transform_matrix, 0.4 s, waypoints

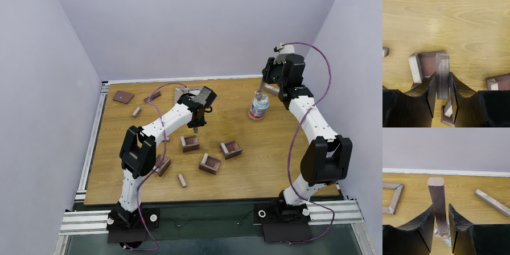R 518 -275 301, 96 12 -26, 10 -99 -6, 18. L 377 33 125, 51 5 -86, 10 -99 1, 17. Camera -171 49 970, 53 0 -85, -4 -100 -2
right matrix: 0.266 0.104 0.958 0.518 -0.035 -0.992 0.117 -0.275 0.963 -0.065 -0.260 0.301; gripper: 0.018
left matrix: 0.851 0.104 0.514 0.377 0.094 -0.994 0.046 0.033 0.516 0.010 -0.857 0.125; gripper: 0.017

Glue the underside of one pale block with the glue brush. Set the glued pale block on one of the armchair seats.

right matrix: 0.180 0.033 0.983 0.516 0.003 -0.999 0.033 -0.297 0.984 -0.003 -0.180 0.315; gripper: 0.000
left matrix: 0.845 0.176 0.506 0.382 0.147 -0.984 0.096 0.035 0.515 -0.006 -0.857 0.108; gripper: 0.000
